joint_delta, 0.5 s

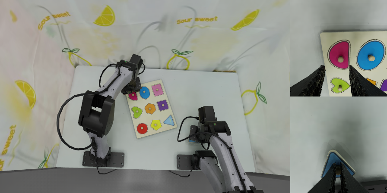R joints 3 55 30 -64 0 15, 121 -223 46, 2 0 -100, -20 -98 0, 9. L joints -19 112 84 -61 0 -35, 348 113 61, 2 0 -100, 26 -97 0, 42. Camera -5 42 910, 36 -1 -93, 3 -100 2

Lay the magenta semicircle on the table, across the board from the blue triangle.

R500500500503497500491 L500505495500503499499
